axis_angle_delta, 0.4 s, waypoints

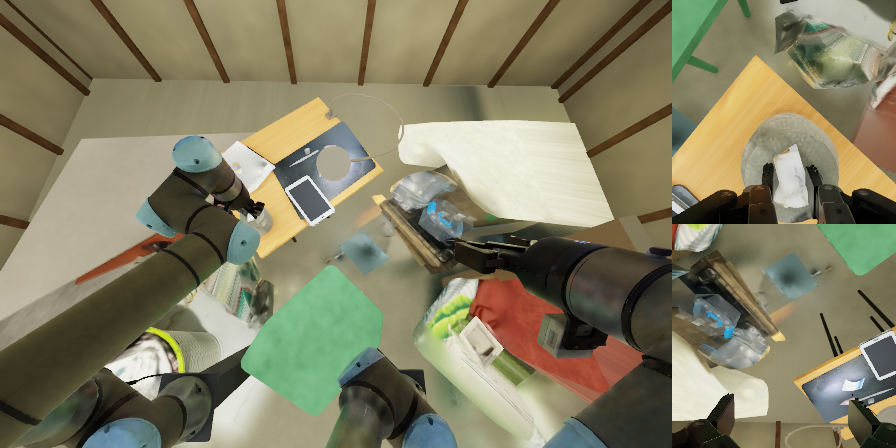R 373 -364 423, 47 1 -88, -1 100 0, 88. L 547 149 110, 0 -1 -100, 22 98 -1, 27. Camera 283 -106 789, 32 -2 -95, -1 -100 2

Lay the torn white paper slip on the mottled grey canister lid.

right position: 0.0 0.0 0.0
left position: 0.0 0.0 -0.3; gripper: 0.0
